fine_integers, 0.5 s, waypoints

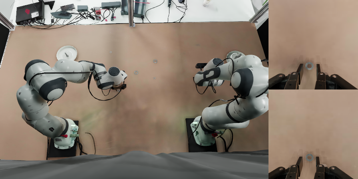R 348 -542 34, -1 0 -100, 1 -100 0, 31. L 303 125 28, 0 1 -100, 1 -100 -1, 30. Camera -143 -3 1309, 33 0 -95, -2 -100 -1
34808,-54217,3378,31397,113,-169,3092,30262,12488,2835,-31302,-217,-4,3035

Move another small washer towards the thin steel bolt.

34717,-54170,2858,31374,186,-137,3102,30224,12450,2679,-31299,-223,17,3057
